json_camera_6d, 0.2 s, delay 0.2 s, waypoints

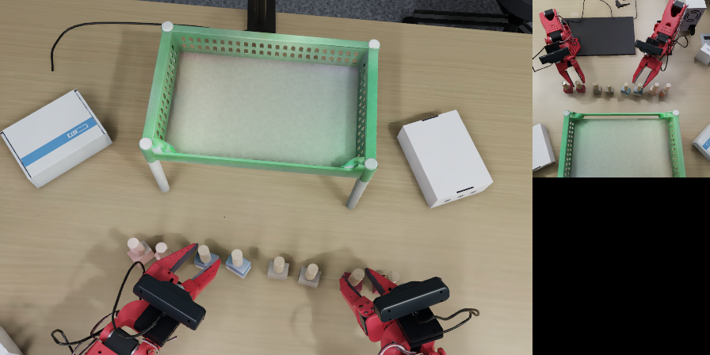R 127 138 765, -24 -51 83, 94 -32 8, 31. L -88 107 758, 47 -58 66, -84 -53 12, 31. Camera 831, 2 -36 -93
{"right": {"position": [0.127, 0.138, 0.765], "rotation": [-0.226, -0.800, -0.555, 0.944, -0.320, 0.077], "gripper": 0.031}, "left": {"position": [-0.088, 0.107, 0.758], "rotation": [-0.283, 0.612, 0.739, -0.836, -0.535, 0.123], "gripper": 0.031}}

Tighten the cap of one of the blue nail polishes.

{"right": {"position": [0.098, 0.155, 0.725], "rotation": [-0.327, -0.765, -0.555, 0.873, -0.470, 0.133], "gripper": 0.032}, "left": {"position": [-0.082, 0.106, 0.726], "rotation": [-0.081, 0.883, 0.463, -0.906, -0.259, 0.335], "gripper": 0.039}}
